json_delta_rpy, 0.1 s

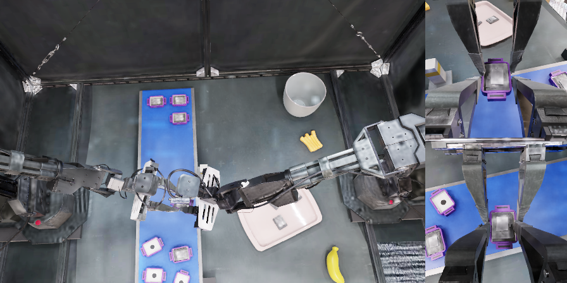R -28 86 114, 13 71 -69, 98 -20 -3, 28. L -22 105 104, -20 -83 -52, -97 23 0, 37. Camera -238 21 1019, 39 -2 -92, -6 -100 0

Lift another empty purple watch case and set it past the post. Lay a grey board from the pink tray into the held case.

{"right": {"position": {"x": 0.1, "y": 1.3, "z": -0.8}, "grip": 0.14}, "left": {"grip": 0.42}}
